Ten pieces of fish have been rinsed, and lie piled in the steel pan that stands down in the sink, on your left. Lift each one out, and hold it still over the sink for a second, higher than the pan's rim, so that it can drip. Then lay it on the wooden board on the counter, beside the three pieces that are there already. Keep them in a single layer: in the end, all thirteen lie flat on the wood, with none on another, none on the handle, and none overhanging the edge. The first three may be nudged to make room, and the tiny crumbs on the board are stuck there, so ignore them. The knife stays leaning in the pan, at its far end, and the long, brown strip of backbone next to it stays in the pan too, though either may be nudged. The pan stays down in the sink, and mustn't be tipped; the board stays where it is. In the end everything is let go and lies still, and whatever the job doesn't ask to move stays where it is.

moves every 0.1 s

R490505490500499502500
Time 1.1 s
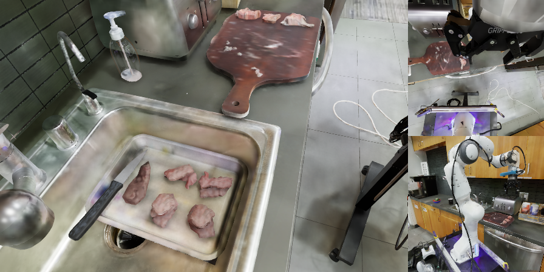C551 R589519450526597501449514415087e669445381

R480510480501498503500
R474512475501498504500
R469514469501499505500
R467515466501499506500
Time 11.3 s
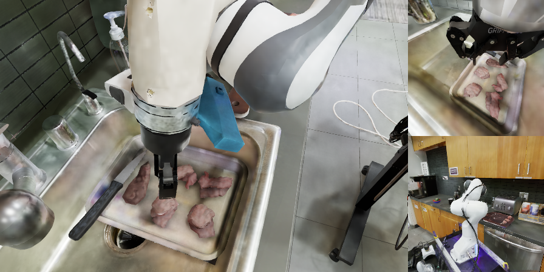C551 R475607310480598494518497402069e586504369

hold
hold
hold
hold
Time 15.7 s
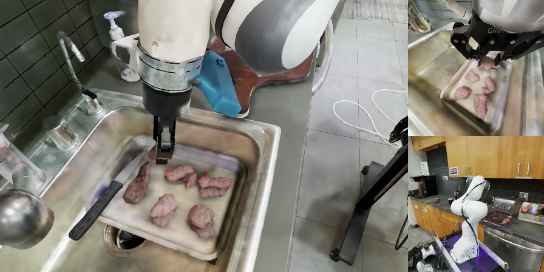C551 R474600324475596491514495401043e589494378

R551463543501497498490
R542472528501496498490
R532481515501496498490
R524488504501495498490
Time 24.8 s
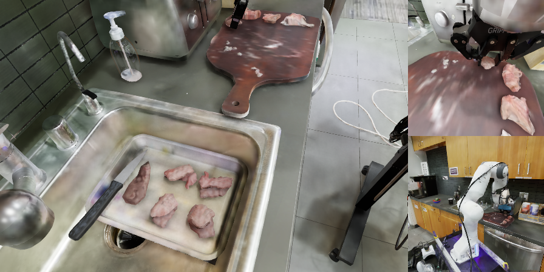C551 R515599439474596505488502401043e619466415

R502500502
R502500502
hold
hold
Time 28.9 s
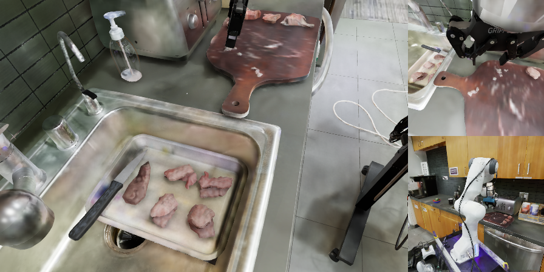C551 R510585392481598503489501401070e620458397

R485508466499500496500
R485508464499499496500
R484508463499499496500
R483509458499499496500
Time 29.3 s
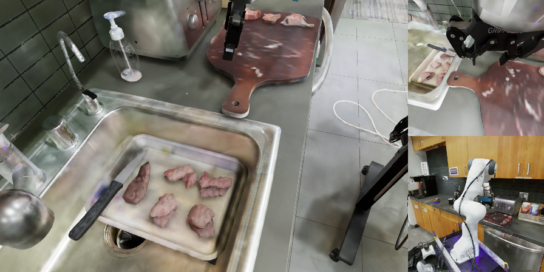C551 R508586380483598502489500401070e617460395

R485508466499500496500
R485509464499500496500
R484509463499500496500
R483509457499500496500
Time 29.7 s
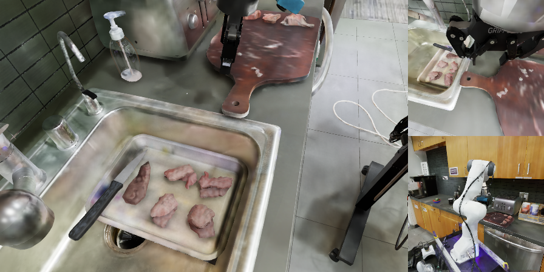C551 R506587369485599501489499401070e614462392

R485508465499500496500
R484509463499500496500
R484509462499500496500
R483509457499500496500
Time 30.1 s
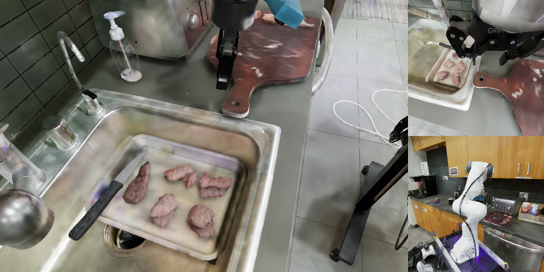C551 R504587357487599500489499401070e611464389

R485509465499499496500
R484509463499499496500
R484510462499500496500
R483510457499500496500
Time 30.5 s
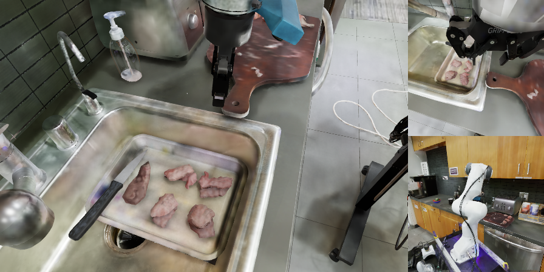C551 R502587346489599499490498401070e607467385

R485510465500500496500
R484510463500500496500
R483510462499500496500
R482511457499500495500
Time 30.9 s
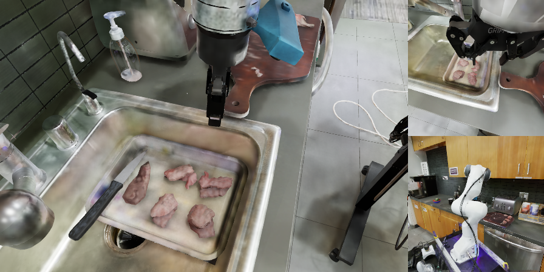C551 R500588334491600499490498400070e603471381

R484511466499500496500
R484514463499500496500
R483518462499501496500
R482520458499501495500
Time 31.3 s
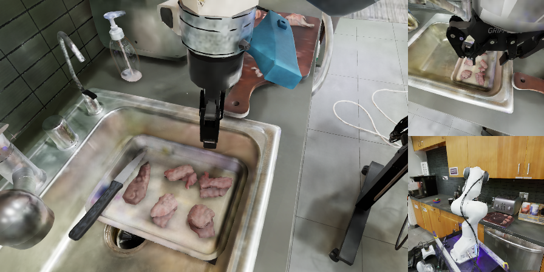C551 R498589323493600498491497400070e599476376

R484519466499501496500
R483524467499500496500
R483529470499500496500
R482531471500500496500
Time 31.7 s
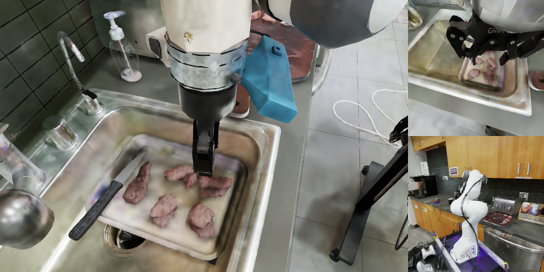C551 R497593312495600496491496400070e595484372

R484527479500501497500
R485527483500501497500
R486526488500501497500
R487525491501501497500
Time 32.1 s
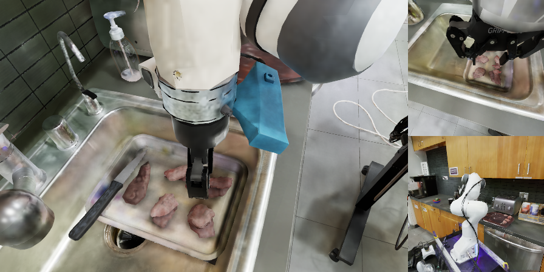C551 R495599306497600495491495401070e592491368

R488523493
R489521494
R490519496
R491518497
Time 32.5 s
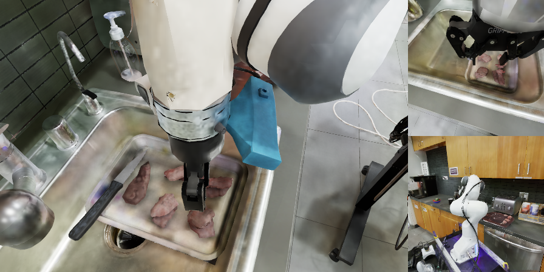C551 R493602303498600495491495401070e590495365

R491518498501501498500
R492518499
R492518499
R493516501
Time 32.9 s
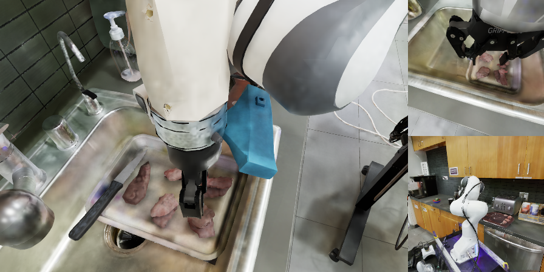C551 R493605301498600495491495401070e590498364

R494513502
R495511504
R495510504
R496510505
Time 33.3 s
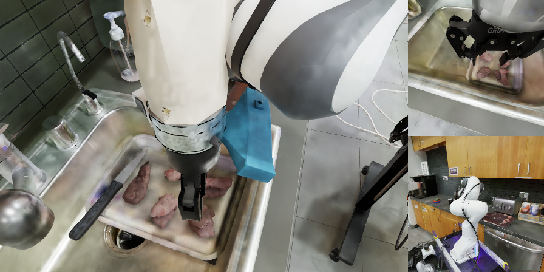C551 R492605301498600495491495401070e589499364

R496510505
R496509503
R496506501
R497502500
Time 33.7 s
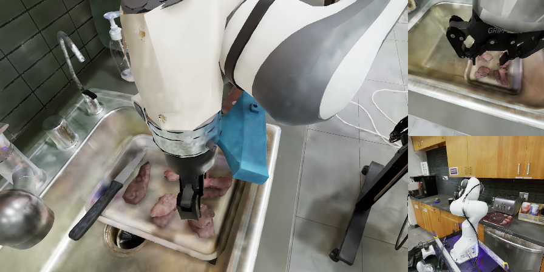C551 R492608302499600496490496401070e588502363

R498499499
R500498499
R501497499
R501498500
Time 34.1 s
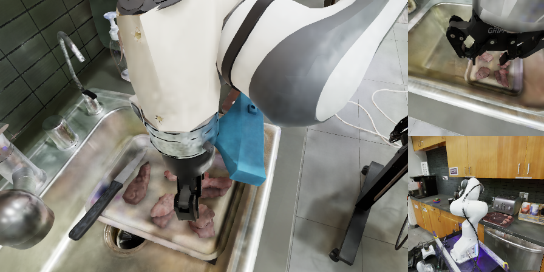C551 R491608302499600496490496401070e588503363

R502499500
R502499501
R502499501
R502499501
R502499501
R502499501
R502514500
R503529500499500499500
R503531499
R500541499
R496545498
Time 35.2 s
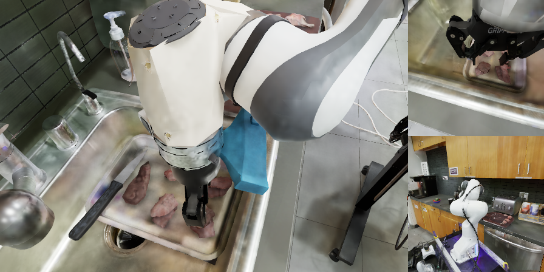C551 R494616302502600497490497401070e587506363

R493544497
R491540496
R489530495499500503500
R488521495499499503500
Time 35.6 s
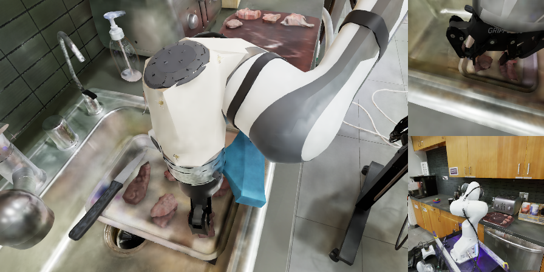C551 R495626303503600496490497401070e586512362

R488512495499499503500
R488507496499499503500
R489505497499499503500
R490504497500499503500
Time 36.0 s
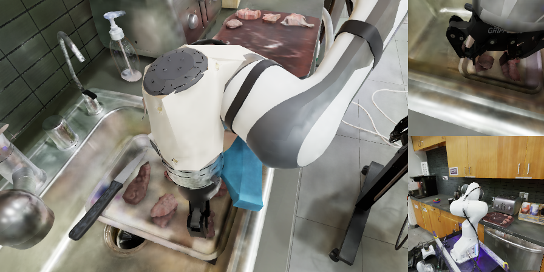C551 R494628302503600496489496401070e586515362

R492504498500499503500
R492505498500499503500
R493505498499499502460
R495504498499499502460
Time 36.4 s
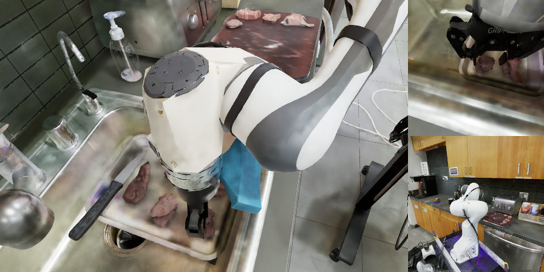C551 R492628302501600496489496401063e586515361

R497502499499499501460
R498501500500499501460
R500499500500499500460
R500499500500500500460
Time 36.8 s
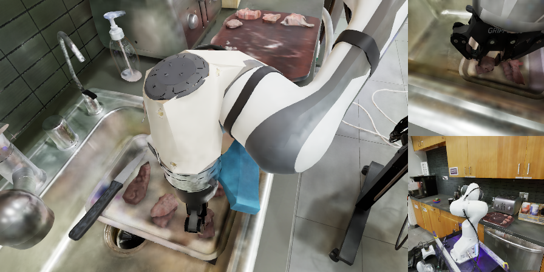C551 R492629301500600496490496401043e586516361

R501499500500500500460
R501500500500500500460
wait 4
R501488500
R501477500
R501459503
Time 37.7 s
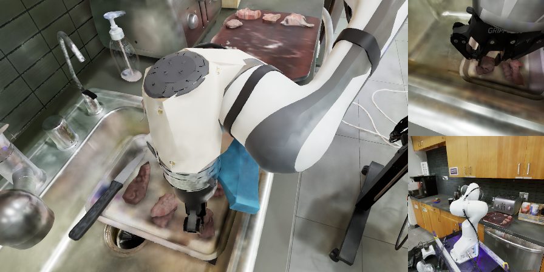C551 R491628301499600496490495401043e586516361

R502442506
R505434520
R508433533500500496490
R511444544500500495490
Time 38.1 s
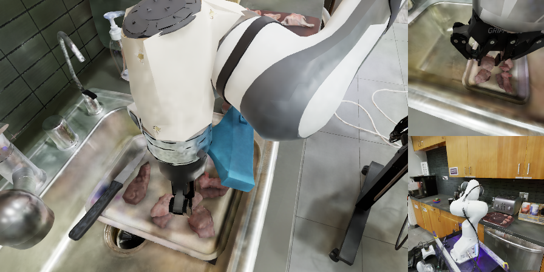C551 R486611305495600496491496401043e587506363

R513455549499500494490
R515467547499500494490
R516472543499500494490
R516474538499500495490
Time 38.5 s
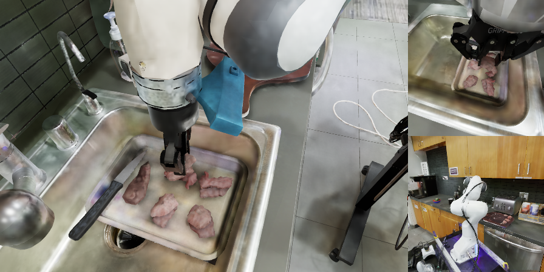C551 R484602319496600497490496401043e588498370

R516475532499500495490
R516477525499500495490
R516480521498499495490
R516482517498499496490
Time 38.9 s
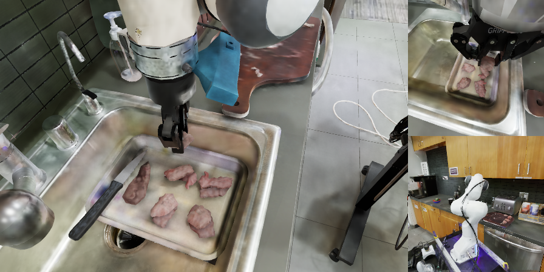C551 R483598327496600497490497401043e589493374

R516484514498500496490
R515485512498500496490
R515486509498500496490
R515487508498500496490
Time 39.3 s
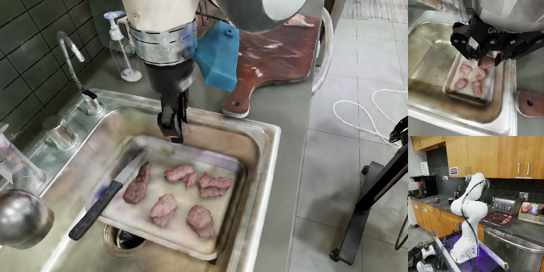C551 R483596331496600497490497401043e590491376

R515487508498500496490
R515487509498500496490
R515488507498500496490
R515489505498499495490
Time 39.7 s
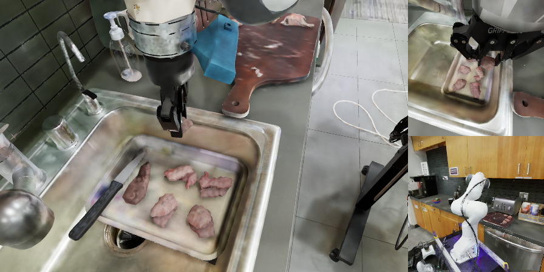C551 R483594333496600497490497401043e591490377

R515491502498499495490
R515492500498500496490
R514492499498500496490
R514492499498500496490
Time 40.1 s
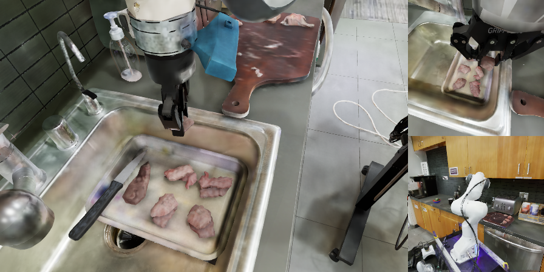C551 R484594333498600497490496401043e591490378

R512492500499500497490
R509494501
R506497501
R503500501
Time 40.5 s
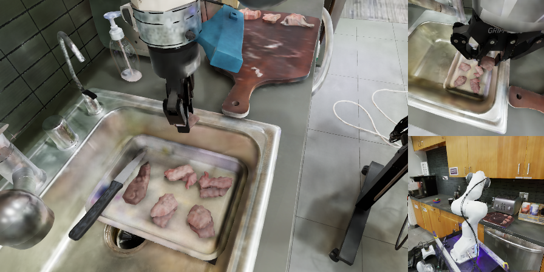C551 R487592334500600496490496401043e592487379

hold
R499502500
R498501500
R497500499
R497500499
R497500499
R497500499
R497500499
R497500499
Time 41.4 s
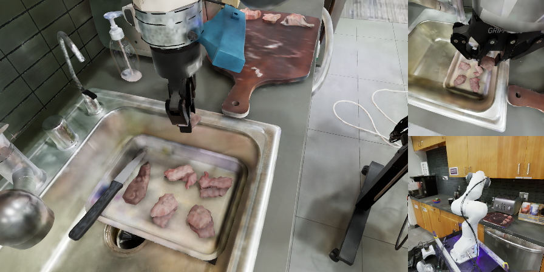C551 R487592334501600496490496401043e592487379

R497500499
R497500499
R497500499
R498501499
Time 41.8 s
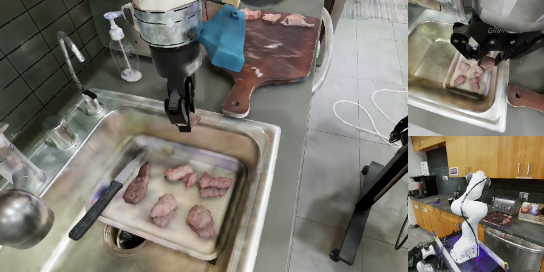C551 R487592334500600496490496401043e592487379

R498501499
R499502499
R499502499
R499502499
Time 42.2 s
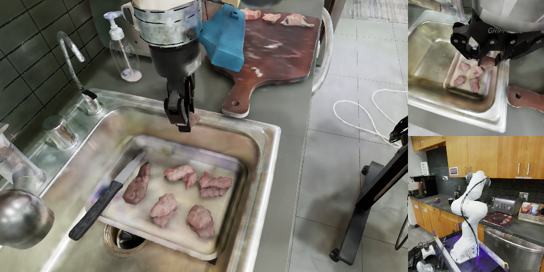C551 R487592334500600496490496401043e592487379

R499502499
R499502499
R508501512
R516500524
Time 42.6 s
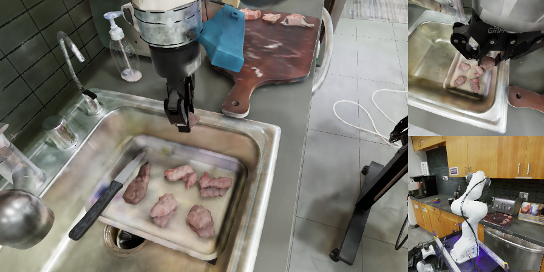C551 R487592334500600496490496401043e592487379

R521499530
R529496540
R535492544501500500490
R541489546
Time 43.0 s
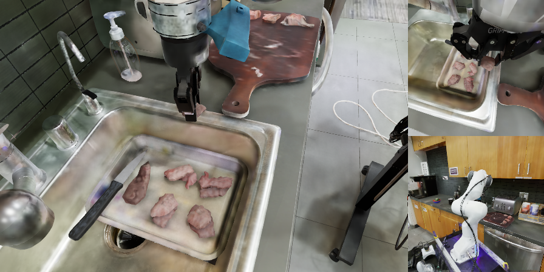C551 R490593344499600496490496401043e595482384

R536489534
R538489534500500500490
R539490534
R542491538500500500490
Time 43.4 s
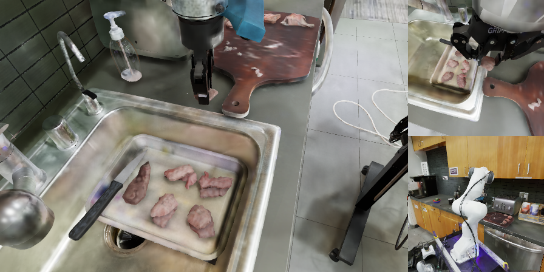C551 R496592354499600496489496401043e600475388

R536491531
R537491532
R539490533500500500490
R541490537
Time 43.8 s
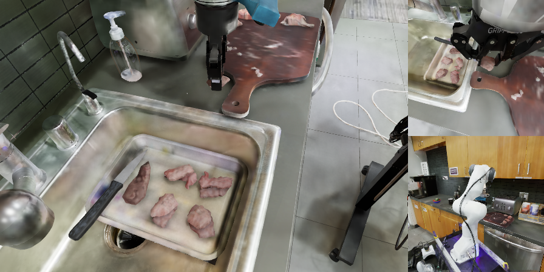C551 R503592363498600496488496401043e605470392

R535491530
R536491532501500500490
R537491532
R541491536501500501490
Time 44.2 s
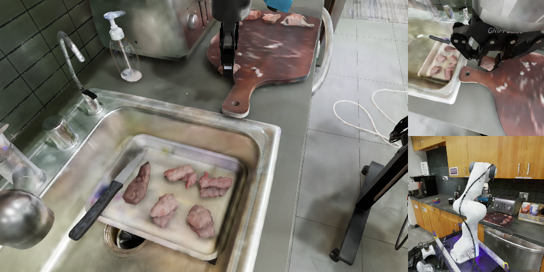C551 R509591373498600497488497401043e611465394

R534491529
R536491531
R537491533
R540491537500501500490
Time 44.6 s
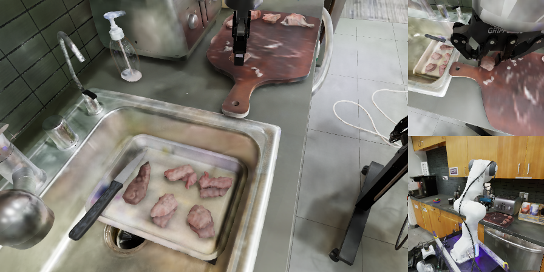C551 R516590382498600497487497401043e616461396

R533491529
R534491531
R535491532
R539492537501500501490
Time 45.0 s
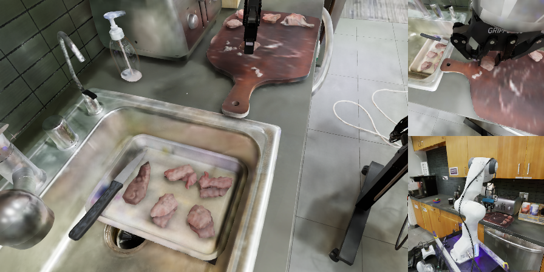C551 R522589391498600496486496401043e621458397

R533492530
R534492532
R536492533
R539492537
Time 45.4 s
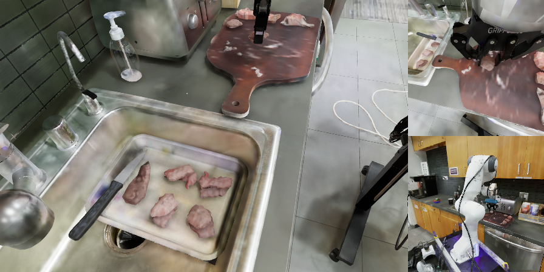C551 R529588400497600497486496401043e626455398

R532493530
R533493531502500501490
R534494532
R538494536501501501490
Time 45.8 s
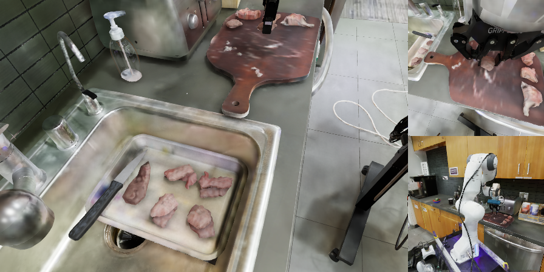C551 R535588410497600497486497401043e631453398

R538503537
R535510534501501501490
R531515527
R523512516
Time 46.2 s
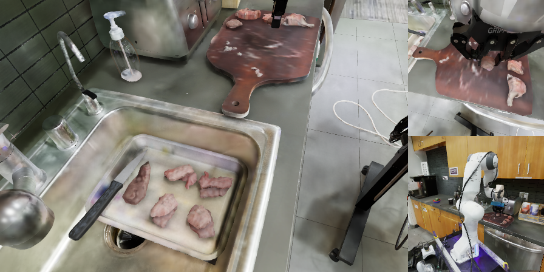C551 R543591420496600498484497401043e633452399

R517513509
R511514505
R509516504
R509517505
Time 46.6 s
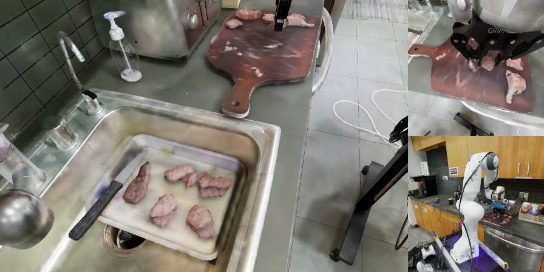C551 R545594421496600497484497401043e632453400

R508516505
R508514505
R507513505
R507512505
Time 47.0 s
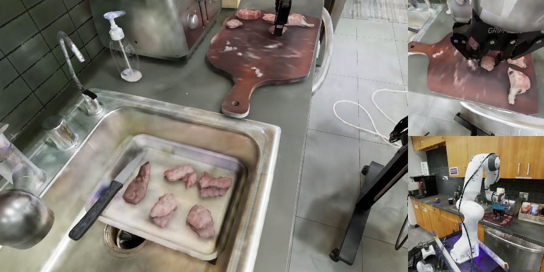C551 R545598422495600497484496401043e630454402

R507512505
R507509504
R506506503
R506503503
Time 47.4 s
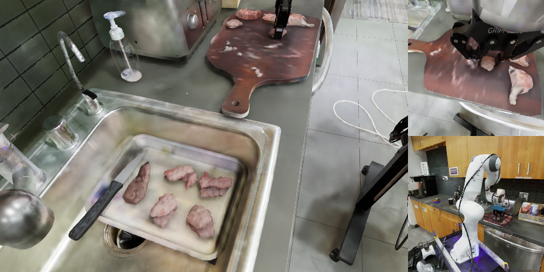C551 R545600422495600497484496401043e629455403

R506501503
R506501503
R506501503
R505501503
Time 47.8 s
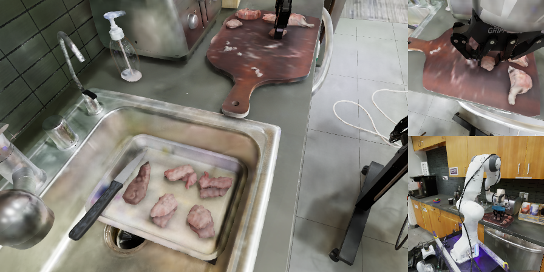C551 R546601423496600497485497401043e629455404

R505501502
R503500501
R502499500
R502499500
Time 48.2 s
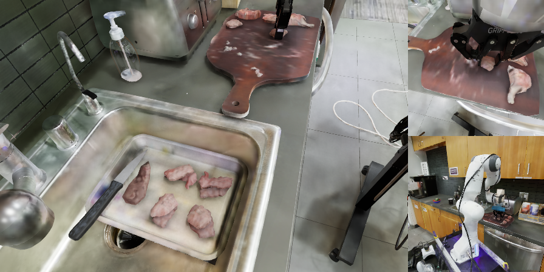C551 R546601423496600498485497401043e629455404

R503499500
R503499500
R503499500
R502499500
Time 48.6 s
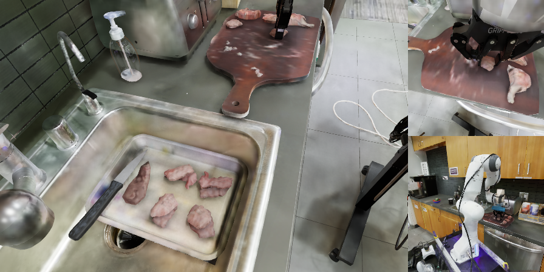C551 R546601423496600498485497401043e629455404

hold
hold
hold
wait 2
R500499499500500500515
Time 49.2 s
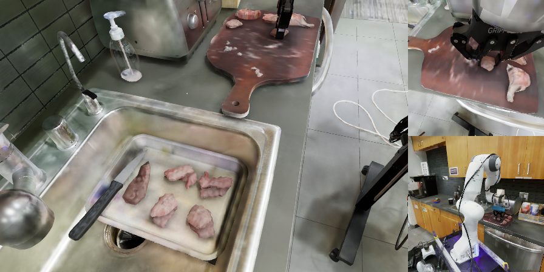C551 R547601423496600498485498401043e629455403

R500499499500500500515
R499499499500500500515
R499499499500500500508
hold
